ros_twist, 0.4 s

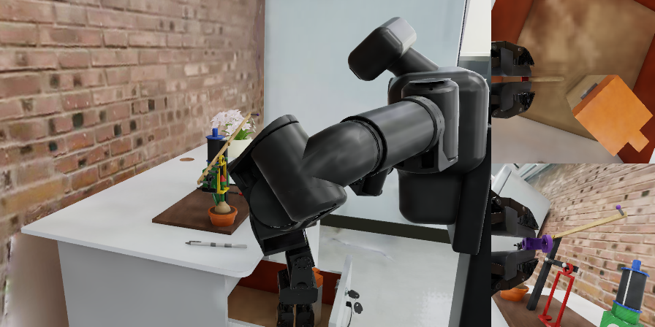R 354 -50 147, 76 60 24, 37 -9 -93, 18. L 226 187 -188, 7 -22 -97, -93 -37 2, 8. Camera 55 958 423, 34 -90 -27, -94 -35 0

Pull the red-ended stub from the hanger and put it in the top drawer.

right_twist: {linear: {x: 0.000, y: 0.000, z: 0.000}, angular: {x: 0.00, y: 0.00, z: 0.00}}
right_gripper: {position: 0.000}
left_twist: {linear: {x: -0.005, y: -0.016, z: -0.028}, angular: {x: 0.01, y: -0.03, z: -0.05}}
left_gripper: {position: 0.000}
